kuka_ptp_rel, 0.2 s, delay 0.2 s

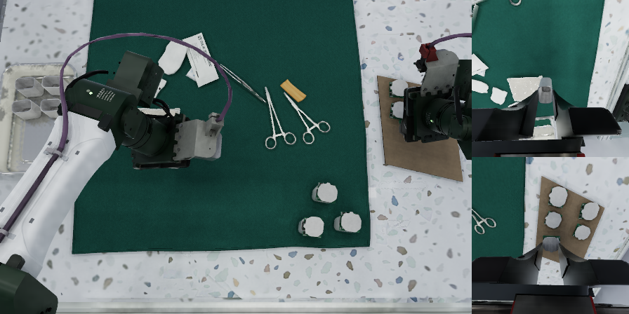R joints -6 108 72 -27 -8 -14, 418 -331 58, 48 9 -87, 16 -99 -1, 34. L joints -20 111 92 -67 23 73, 343 145 114, -5 -41 -91, -100 6 3, 28. Camera 160 8 843, 24 2 -97, 0 -100 -2

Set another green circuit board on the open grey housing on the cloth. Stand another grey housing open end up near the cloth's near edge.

R: GRIP(22.4)
L: PTP_REL {A1 -7.34, A2 5.69, A3 6.76, A4 0.27, A5 -1.05, A6 -5.27}
L: GRIP(14.6)
